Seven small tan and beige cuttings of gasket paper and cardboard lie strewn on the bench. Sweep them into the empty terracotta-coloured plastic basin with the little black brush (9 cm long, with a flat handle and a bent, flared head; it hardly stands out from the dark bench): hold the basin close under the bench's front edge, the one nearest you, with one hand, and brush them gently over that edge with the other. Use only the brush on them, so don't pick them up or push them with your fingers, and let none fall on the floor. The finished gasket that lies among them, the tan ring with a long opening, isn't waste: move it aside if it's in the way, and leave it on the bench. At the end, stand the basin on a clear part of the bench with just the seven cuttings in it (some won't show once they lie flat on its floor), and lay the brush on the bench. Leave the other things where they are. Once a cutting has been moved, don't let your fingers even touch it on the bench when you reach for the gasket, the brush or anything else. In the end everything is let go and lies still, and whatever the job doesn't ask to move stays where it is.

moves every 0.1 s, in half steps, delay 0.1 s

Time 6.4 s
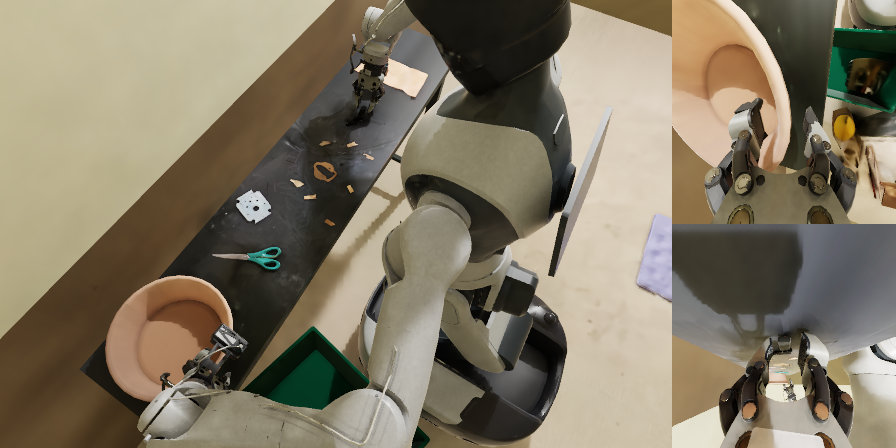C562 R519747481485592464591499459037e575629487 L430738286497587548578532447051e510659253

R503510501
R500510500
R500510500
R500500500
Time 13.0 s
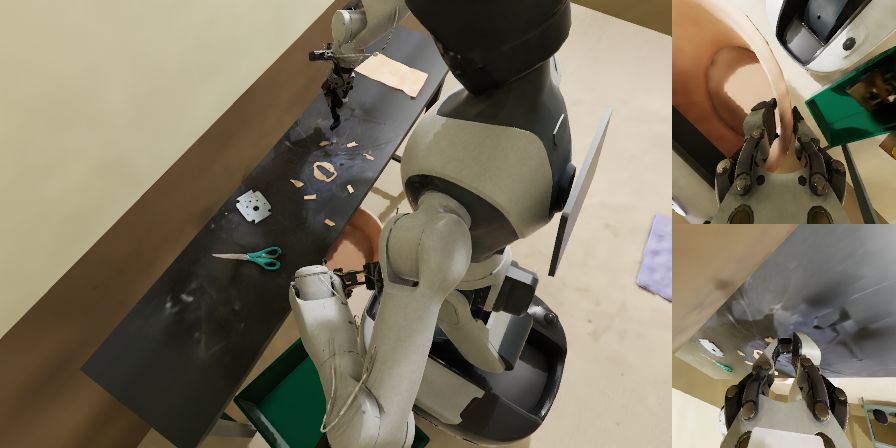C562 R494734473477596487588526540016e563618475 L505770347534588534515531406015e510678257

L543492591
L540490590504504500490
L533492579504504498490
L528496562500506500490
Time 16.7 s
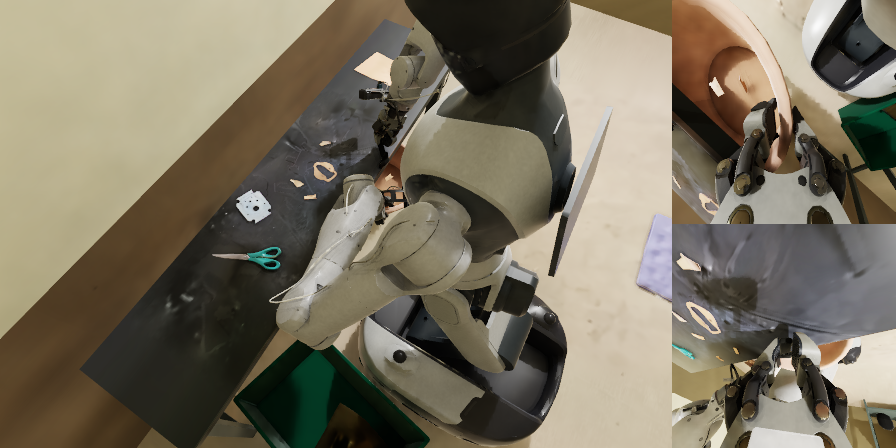C562 R531743446476596488588527540016e580617481 L531767402537587533508533406015e483704305

R481434510
R481436510
R488462507
R493486503
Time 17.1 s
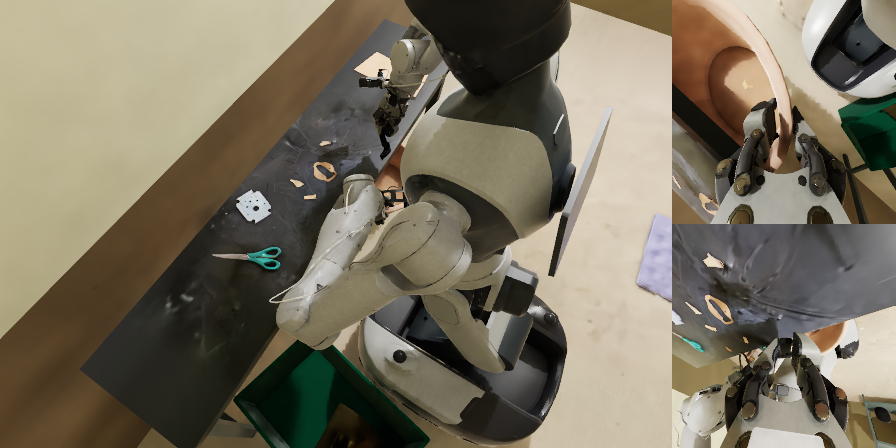C562 R530732447476596488588527540016e588612479 L531767402537587533508533406015e483704305

hold
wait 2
R471502512500498500490
R440506523500494500490
R408512539503492501490
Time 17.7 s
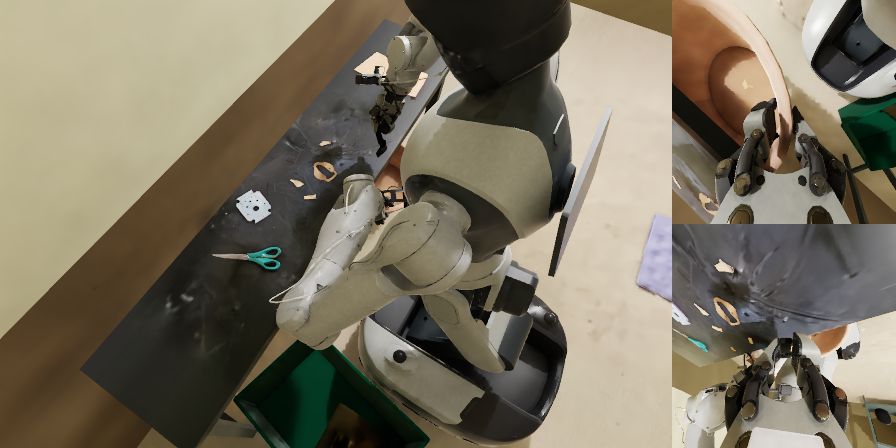C562 R525731448475596487587528540016e586612479 L531767402537587533508533406015e483704305

R391516546503490501490
R379518549503490501490e420544506
R379520549503490501490e420552506
R379520547501490502490
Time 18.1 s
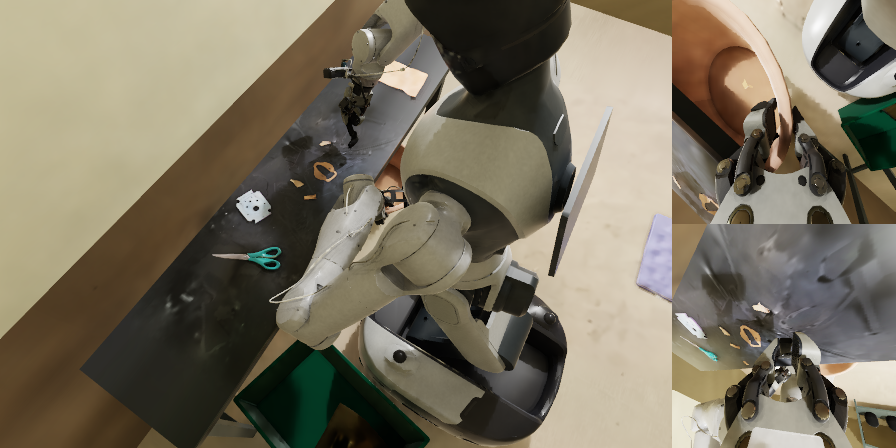C562 R503734458475596487584528547016e572618479 L531767402537587533508533406015e483704305

R379520547502490499490
R388522543504490500490
R399528538503492501490e432566488
R448538520e461558501
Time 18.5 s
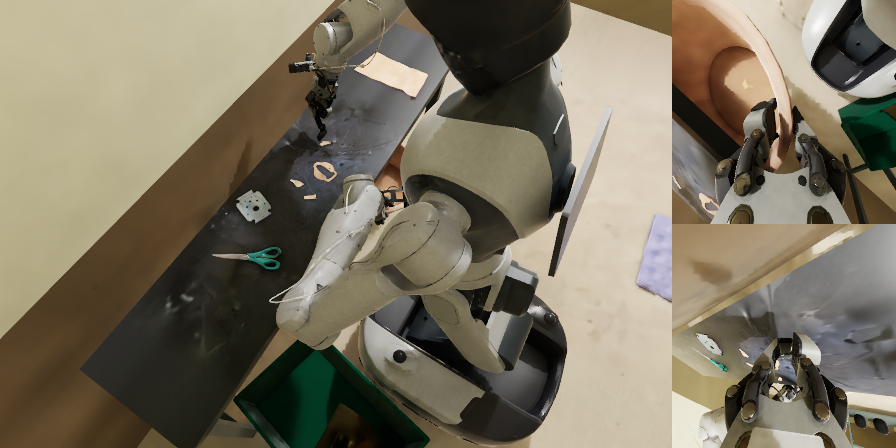C562 R480737467476596486580528553016e557627477 L531767402537587533508533406015e483704305

R486546504
R517532489
R528512484
R543502478
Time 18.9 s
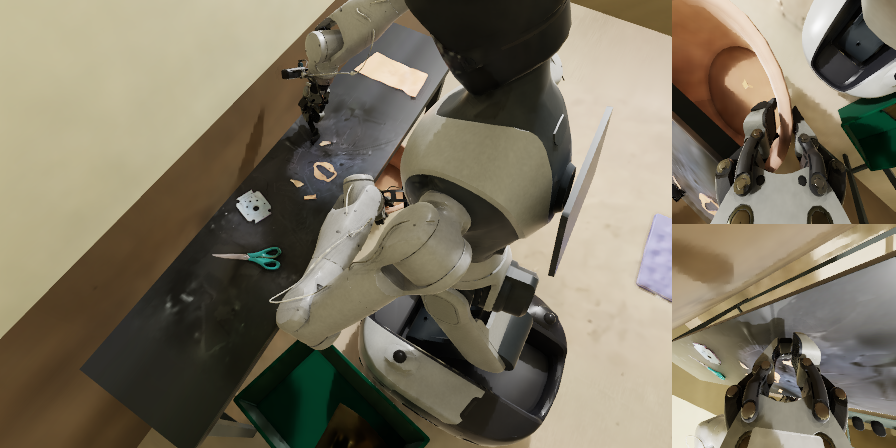C562 R477744467476596486580528554016e553634478 L531767402537587533508533406015e483704305

R553498476
R561498474e549492529
R564500473501500502490e553496532
R564498466
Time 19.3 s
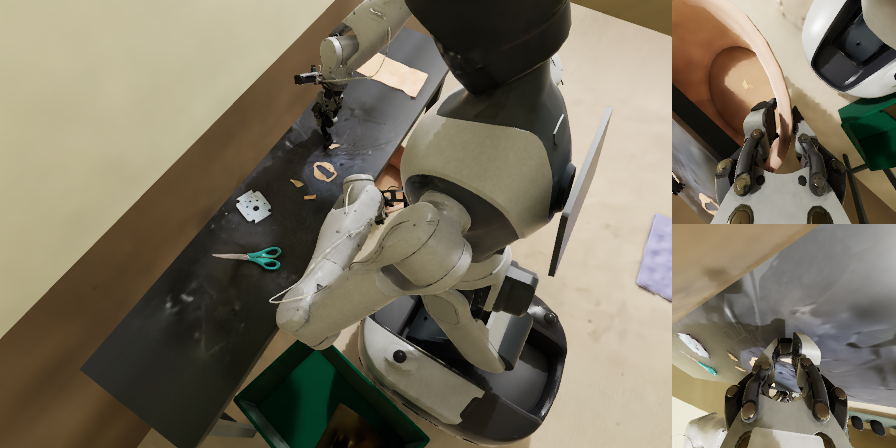C562 R488744463476596487579528554016e560632481 L531767402537587533508533406015e483704305

R566498466
R566498470
R566500470
R567500469e549508523
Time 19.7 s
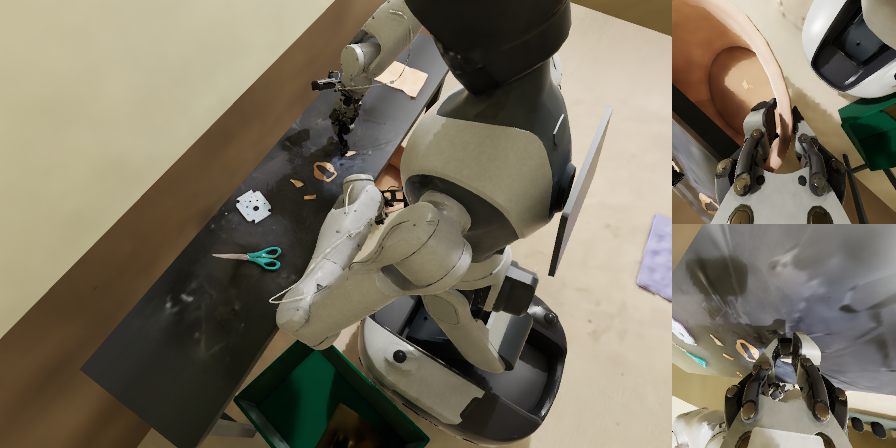C562 R500744456475596487579529554016e569630485 L531767402537587533508533406015e483704305

R567500469500502500490e551512524
R564498466
R564498466500500500490
R567500469
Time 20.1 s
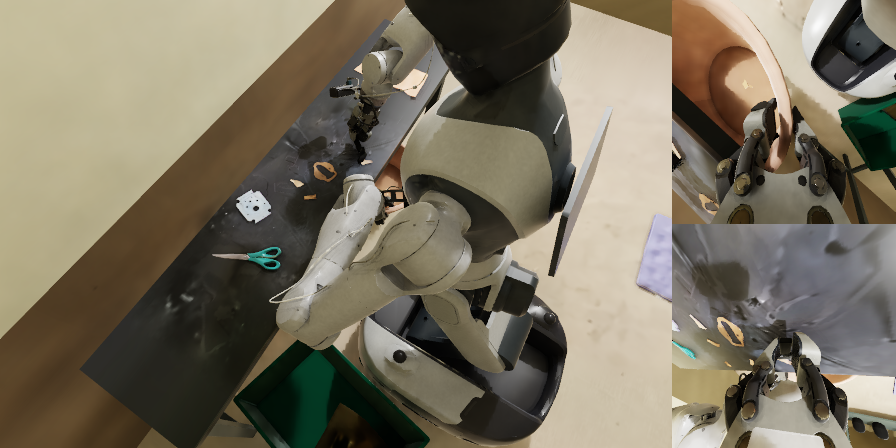C562 R513744450474596487579529554016e578631489 L531767402537587533508533406015e483704305

R567500469e548514517
R558500473500500500490e544518516
R548500475
R523474488
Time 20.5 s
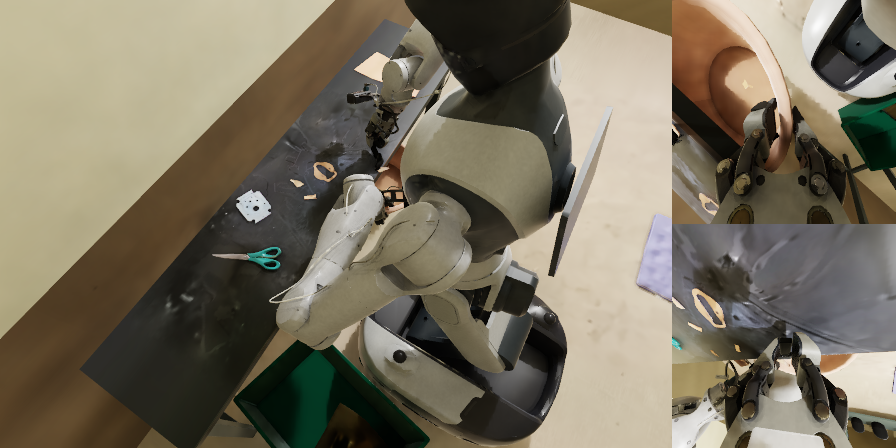C562 R525744444474596488579528554016e586632491 L531767402537587533508533406015e483704305

R499448503
R482436510
R482438510
R488462507
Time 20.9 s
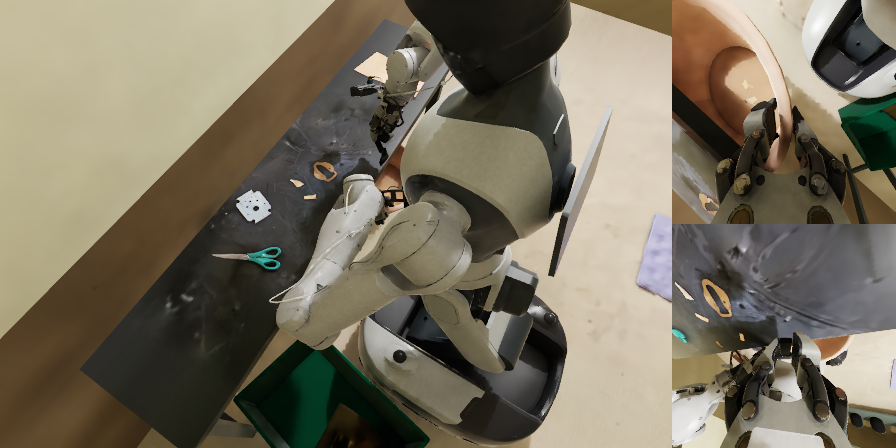C562 R526735444475596487579528554016e591629490 L531767402537587533508533406015e483704305

R493486503
hold
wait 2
R469506489501504502490 L485500474
R440512476501506502490 L470500450
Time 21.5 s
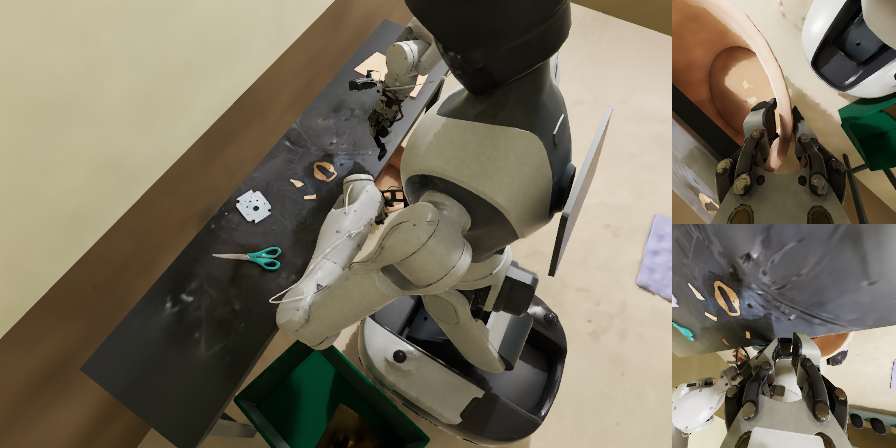C562 R524732444474596488580529553016e591628489 L531767402537587533508533406015e483703304

R410520457503504501490 L455504430e470434439
R391526448503506501490 L452502423e468422435
R387528443503506501490 L445502417
R392530444502506499490 L448502418499502503490
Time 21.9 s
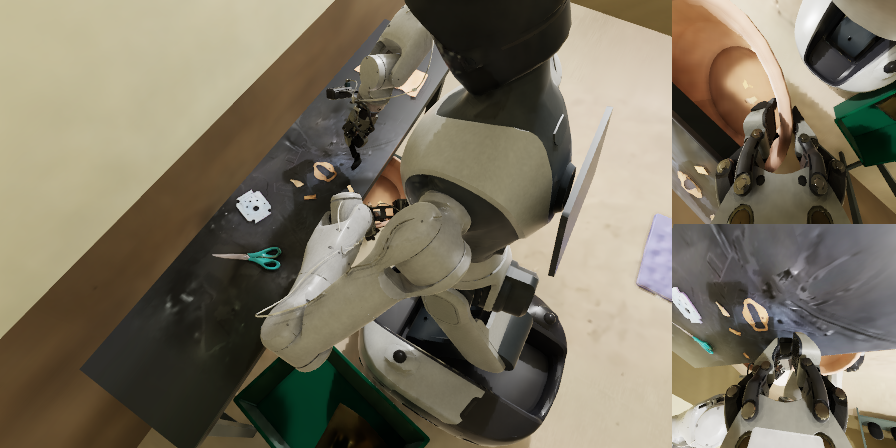C562 R505735436471595490582530548016e570628485 L523767388537586534508533406015e479691292

R438540457 L456502427
R483552470e455544491 L463502438
R517540480e483536505 L479502465
R526520478 L491502489e491480499
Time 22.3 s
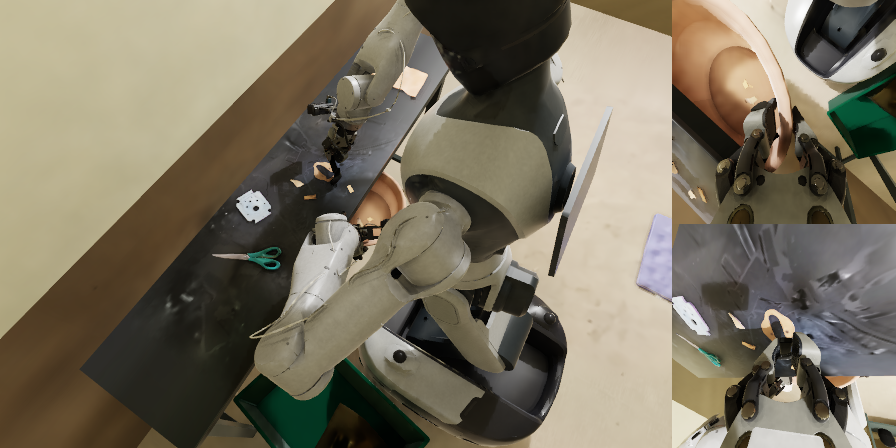C562 R495742429471595492583529547016e555633479 L515767375537587533507533406015e479680281

R536506476 Le489488509
R543502473
R553500467500500500490
R561500464
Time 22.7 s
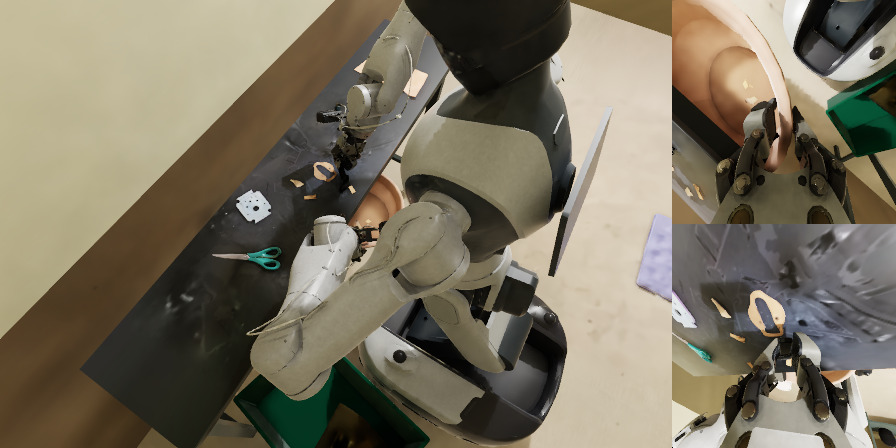C562 R502744424471595492584529546016e555635479 L515767374537587533507533406015e478678281

R561500464500500500490
R557500465e498512505
R527474482e512498508 Le489488509
R502448495 Le489488509
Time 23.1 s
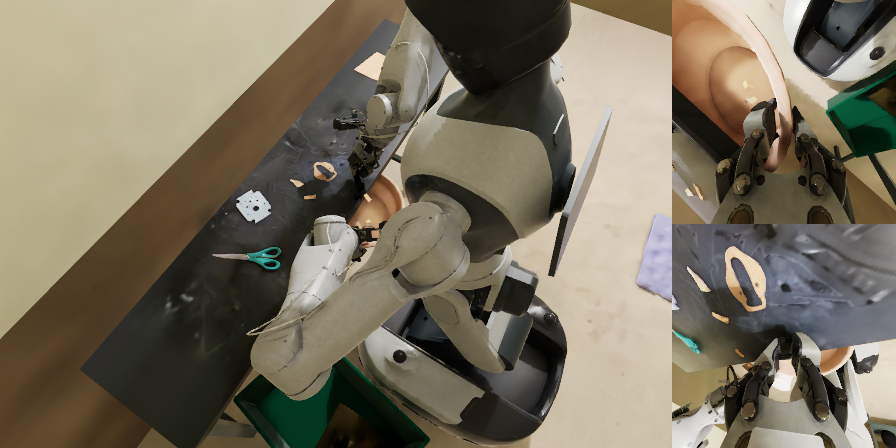C562 R513743418471595493584529546016e556635480 L515767374537587533507533406015e478678281

R482434508
R482436508
R489464505
R493486503
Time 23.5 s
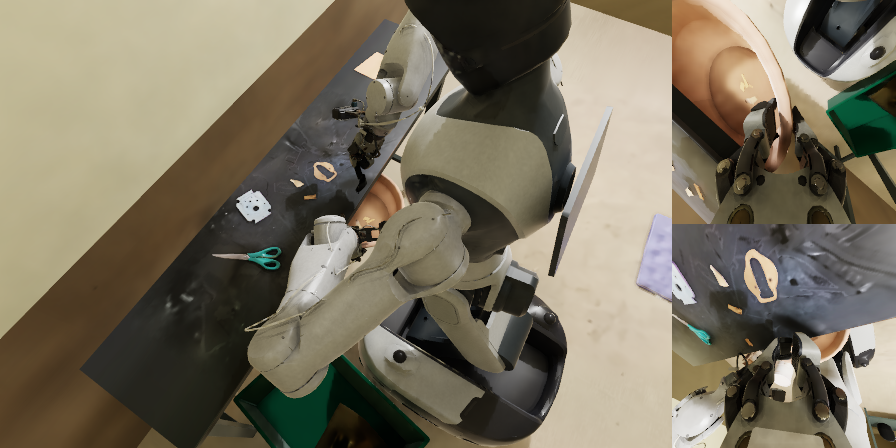C562 R511732419471595492584529546016e561630481 L515767374537587533507533406015e477677282

hold
hold
hold
hold
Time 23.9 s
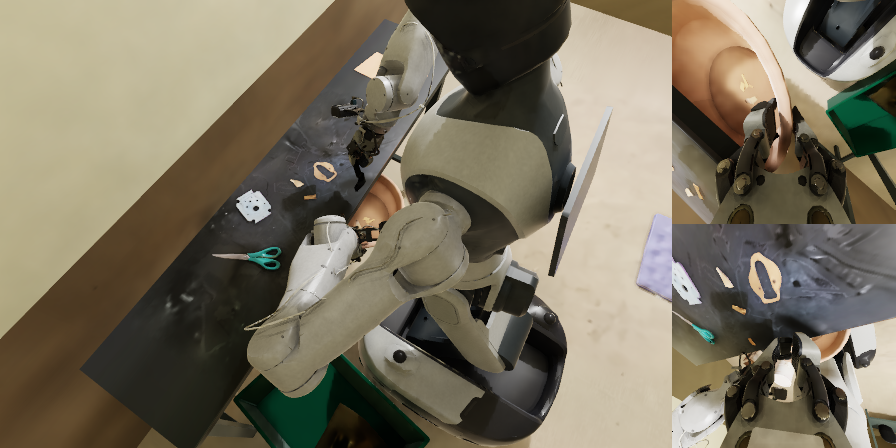C562 R511731419471595492584530546016e561629480 L515767374537587533507533406015e477676281

R470508486503512501490 L485500474
R438518472503526503490 L469500448
R405528451505536502490 L453502424
R390534440504544500490 L450500417
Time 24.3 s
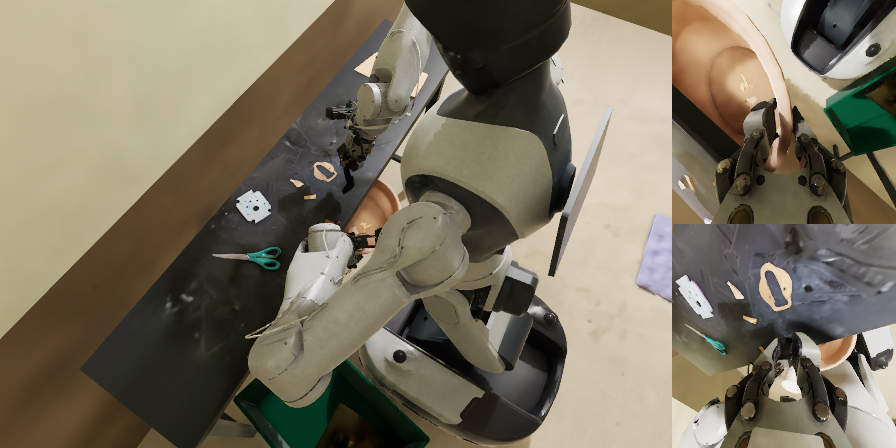C562 R502733416469595498589530534016e553631475 L511767368537587533507533406015e479672277

R421544442503532503490 L446502412
R461554454503516501490e441562453 L447502411
R499546466501506497490e467552479 L454502422
R515528468 L459502433
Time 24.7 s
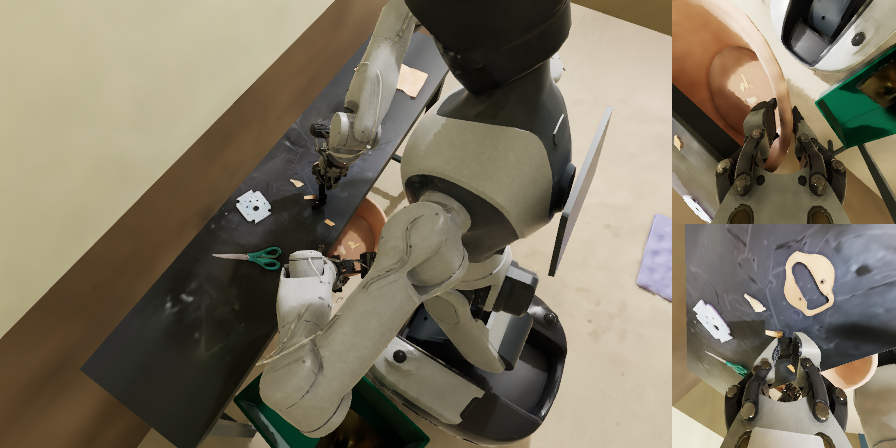C562 R488742407468594507594531516016e537639462 L501767351537587533507533406015e486662267

R526512465 L476502463
R532504458 L489502485
R544504445
R550504438e483530479
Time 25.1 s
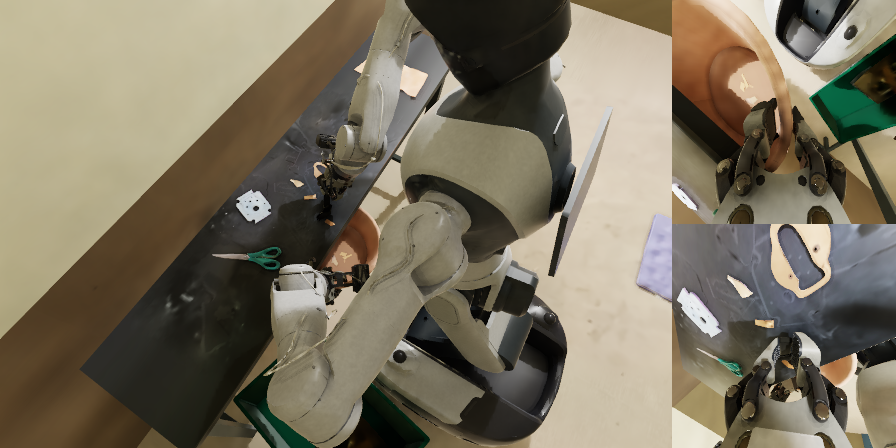C562 R493744400468594508594531514016e534643459 L497767345537587533507533406015e490659264

R552506437496498495490e483540485
R552510437490498491490
R518478471493498494490
R488446498
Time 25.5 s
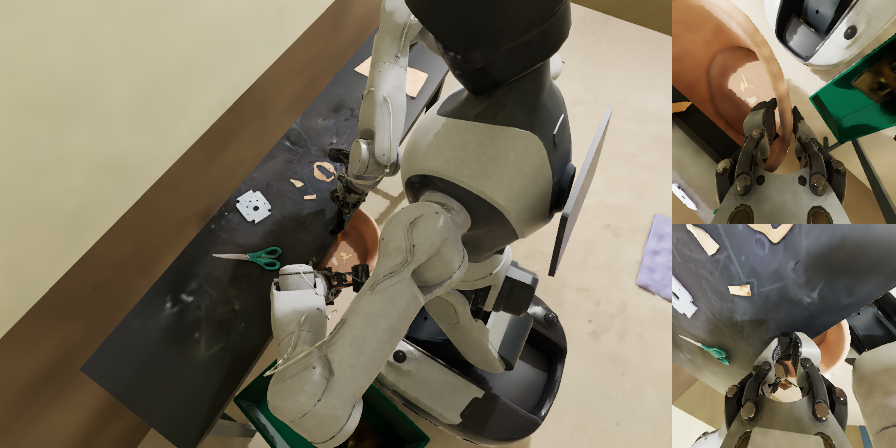C562 R501744389471596504595528514016e532647457 L497767344537587533507533406015e490658264

R464434517e517484525
R459440522e517490525
R477466512
R492488506
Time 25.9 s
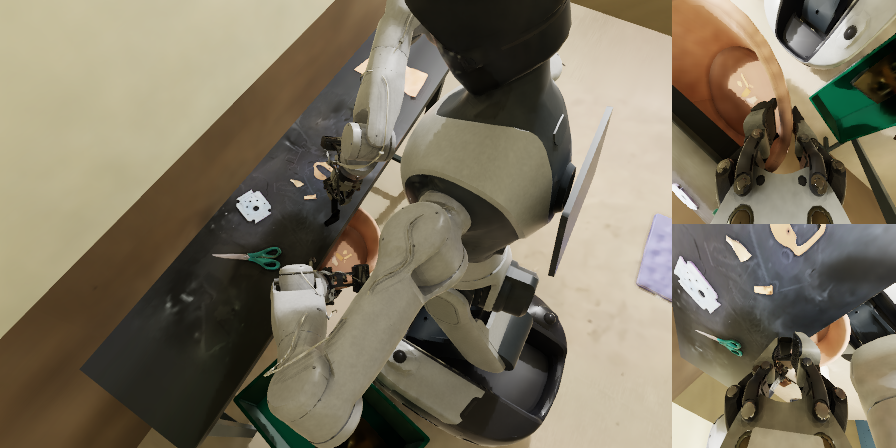C562 R496733392471596504595528515016e534645460 L497767344537587533507533406015e490658264

R501500502
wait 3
R481504527503500501490
R462506555
R440510590503504503490
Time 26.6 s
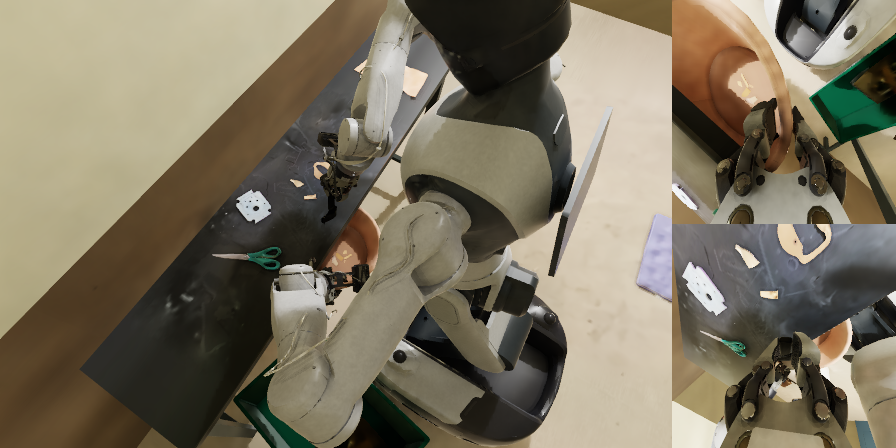C562 R494733395471596504595528516016e536644462 L497767344537587533507533406015e490658264

R428512608505504502490
R422514620505506502490e528526547
R422514620506506504490e526532541
R427516615503506503490
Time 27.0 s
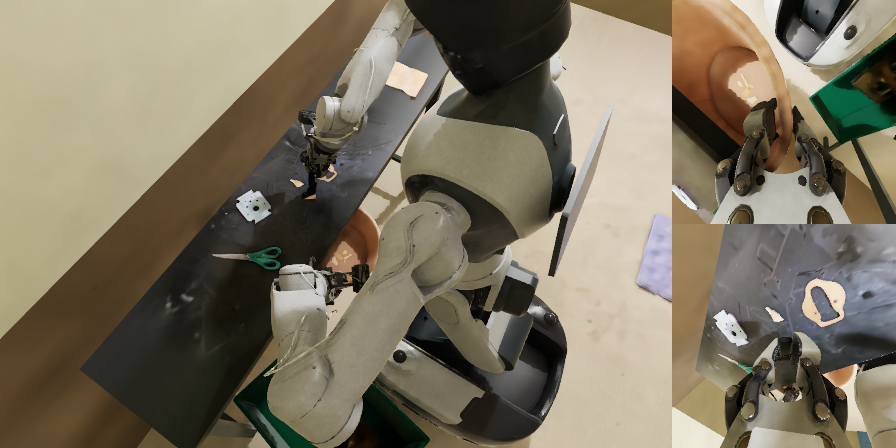C562 R479735416469595508594530517016e541646470 L497767344537587533507533406015e490658264

R427516615
R440524599503504501490
R454532580505504502490
R485538532
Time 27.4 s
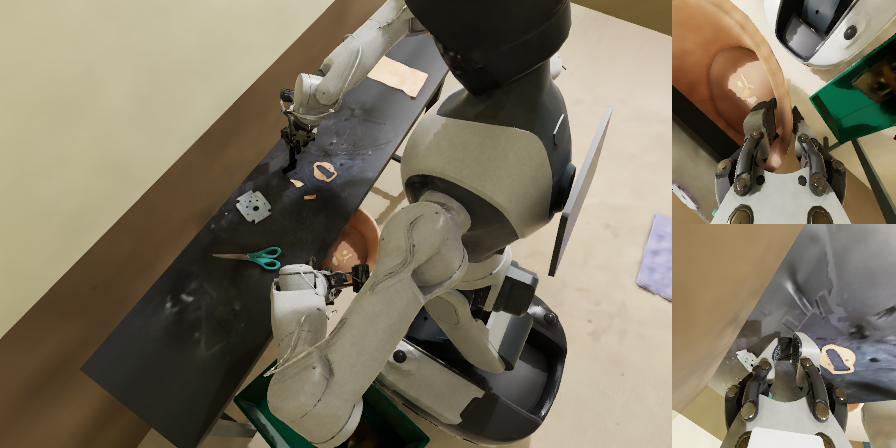C562 R465738436467594511594531516016e543651474 L497767344537587533507533406015e490658264

R506538500
R520526474
R525512468
R533504456
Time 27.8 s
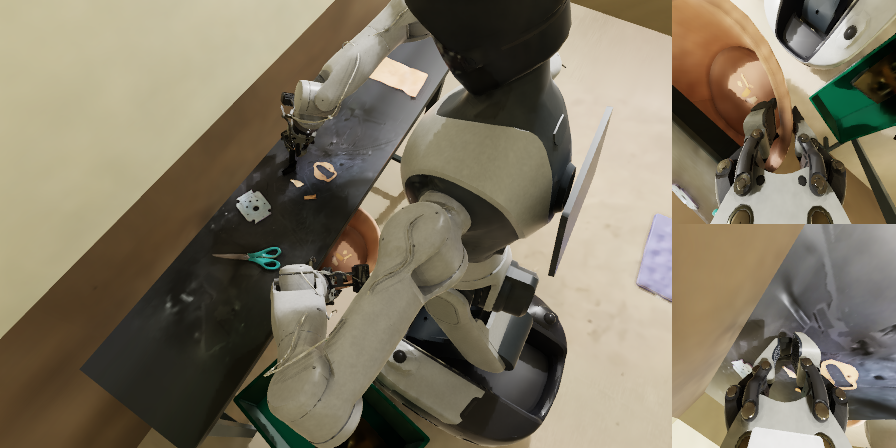C562 R466743437467594512594531515016e543654474 L497767344537587533507533406015e490658264

R538504447
R544502440
R547500437
R546500435500498500490
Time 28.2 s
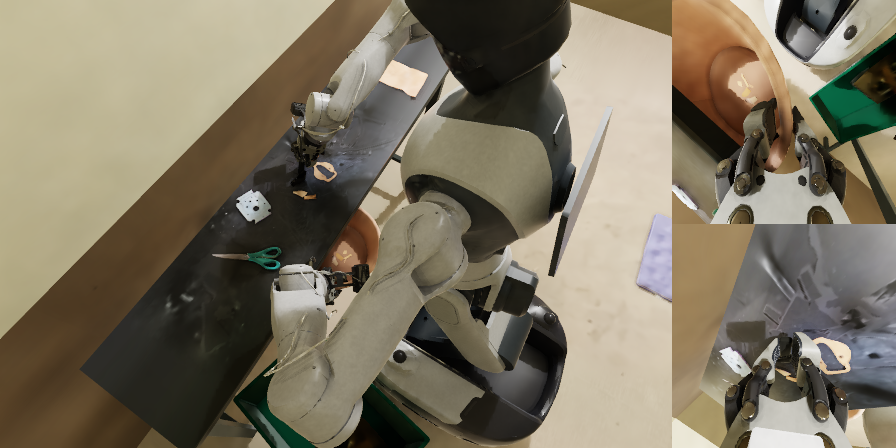C562 R474744428467594512594531515016e542654473 L497767344537587533507533406015e490658264

R544500436
R547500437
R547500437502498499490
R548502434
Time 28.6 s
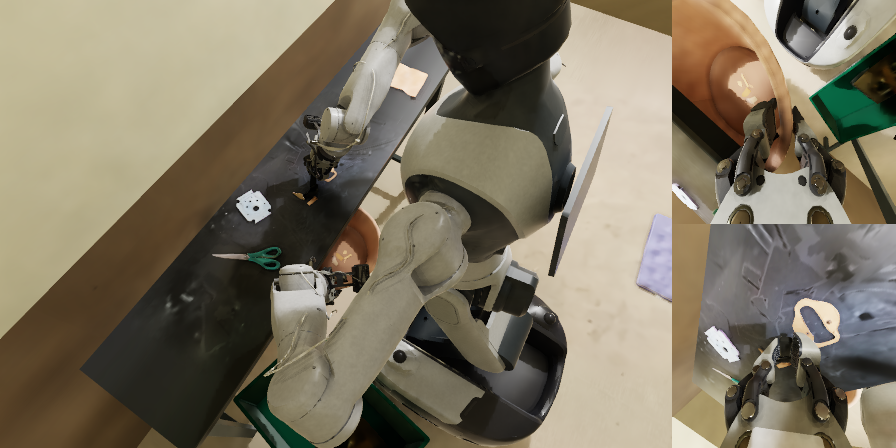C562 R483744417467593513594532514016e540654470 L497767344537587533507533406015e490658264

R549504431
R550504433
R549502436500498500490
R549502436e472484455
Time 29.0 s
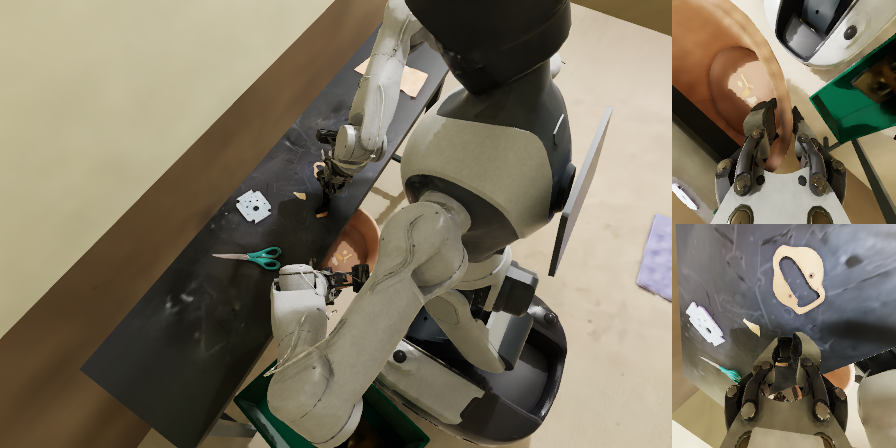C562 R492744405467593514594531514016e536655465 L497767344537587533507533406015e490658264

R549502436497498499490e473476451
R543502443498498496490
R541506448495498493490
R512476473494498496490
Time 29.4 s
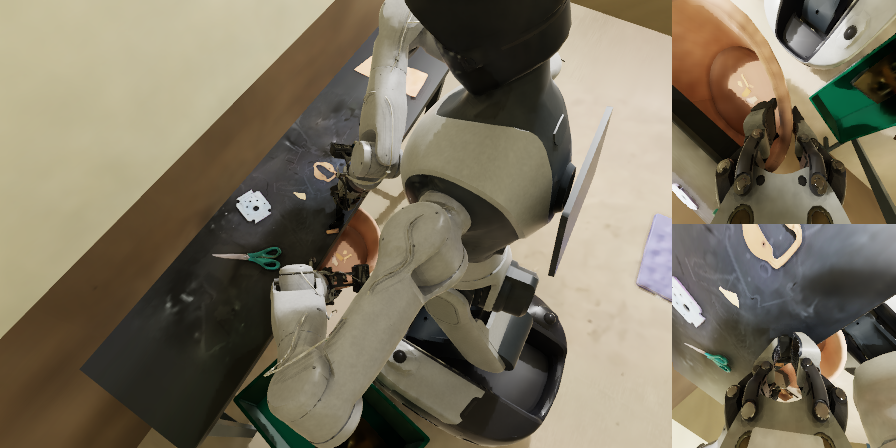C562 R501744393468594513594530514016e532652458 L497767344537587533507533406015e490658264

R487446501e509452505
R464434517e515440511
R457438522
R471464514
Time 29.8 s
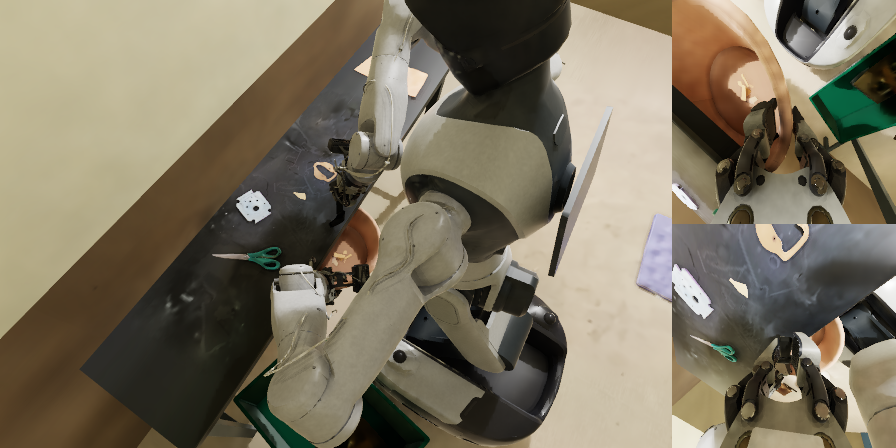C562 R499735393470595510595528514016e533646458 L497767344537587533507533406015e490658264

R487486505
hold
hold
R474502520503494501490 L514500522
R447506540503488501490 L528500545
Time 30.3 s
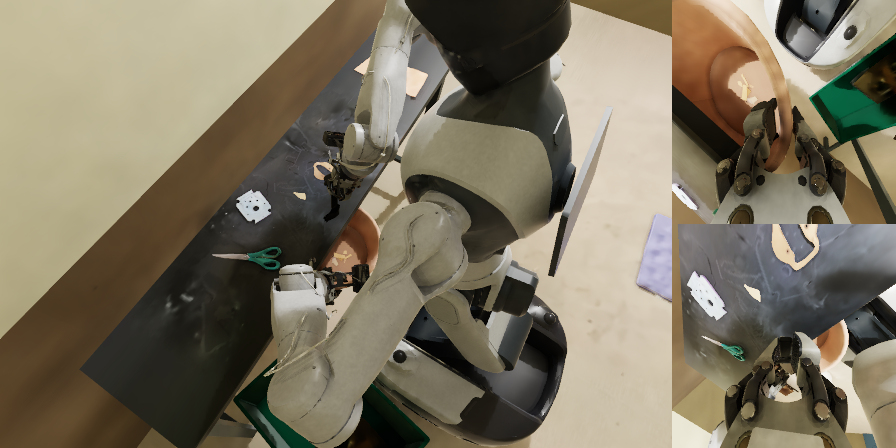C562 R496732395469595510594529515016e534644460 L497768345536587533507532406015e489659264

R416512568503484503490 L537498556
R398516582504480505490 L533500551500500500490
R393518591506480504490 L520500531
R395518592506480504490 L511500511
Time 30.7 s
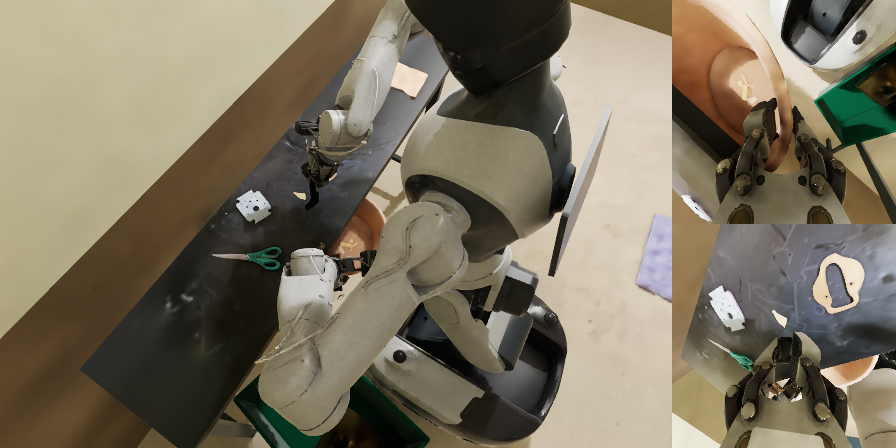C562 R479734407465594507590531531016e537645464 L503767355536587533508533406015e485663268

R398518588506482504490
R401520585505482502490
R444536552503490501490
R487552521
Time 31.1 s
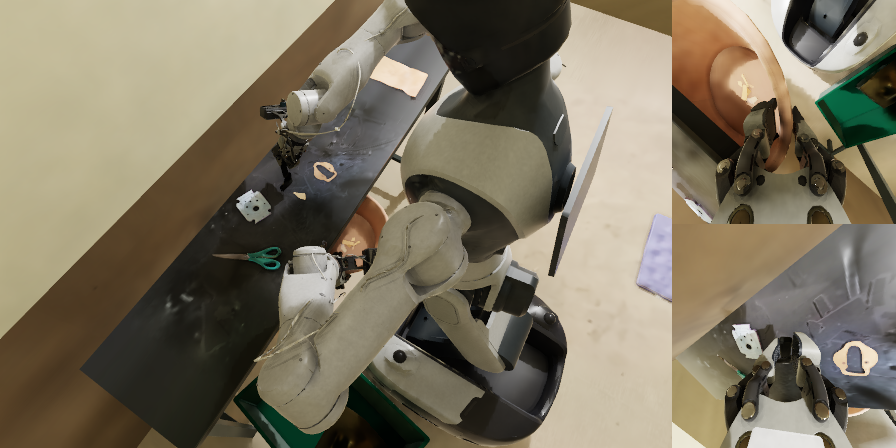C562 R459738424462592505583532545016e537649466 L504767355536587533507533406015e485664268

R518542490e493500490
R524522485e496482491
R535504479
R543502473
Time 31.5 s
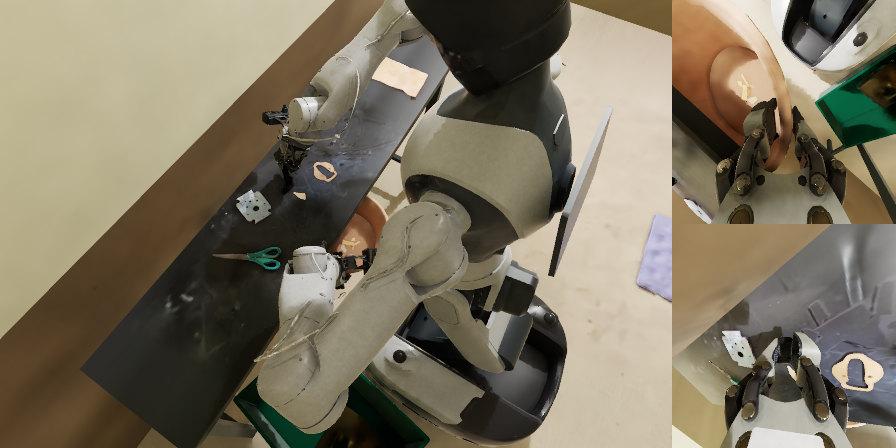C562 R461744423462592505584532545016e537650466 L504768355536587533507533406015e485664269

R553502467502498499490
R561502464
R565502459
R564502460
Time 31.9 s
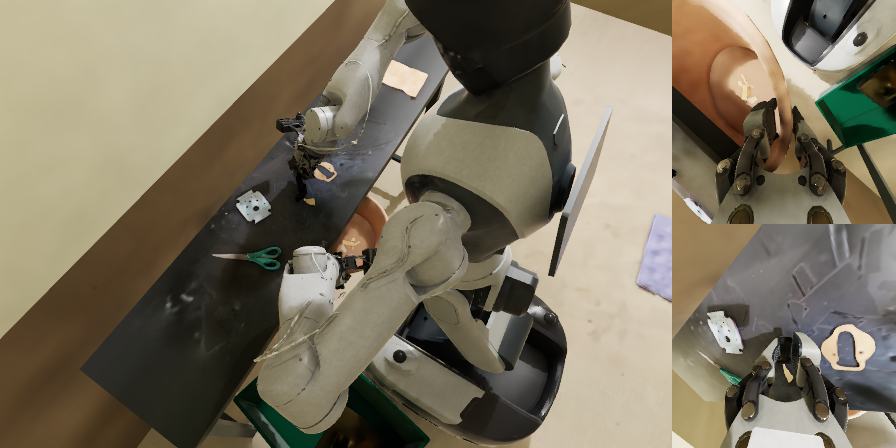C562 R472744417462592506583531545016e538648467 L504768355536587533507533406015e485664269

R564500460501498502490
R565500459
R565500459
R565500458
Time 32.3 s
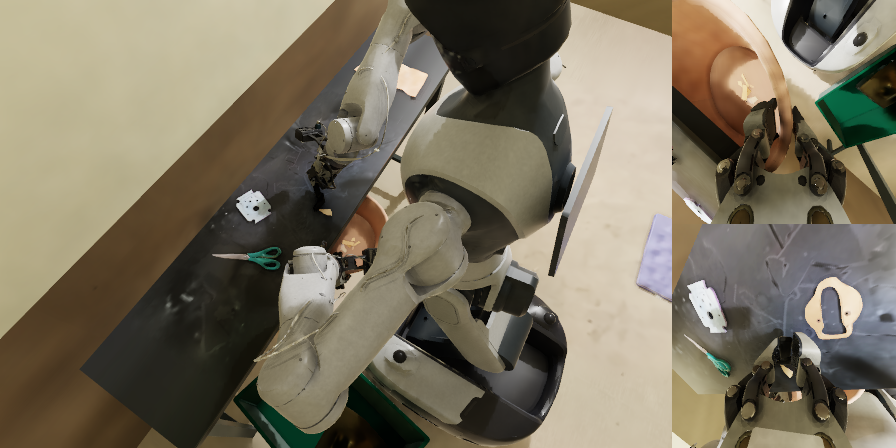C562 R484744409461592507583532545016e538648467 L504768355536587533507533406015e485664269

R564500456
R564500456502498499490
R559502460e487520486
R552502463e488518488
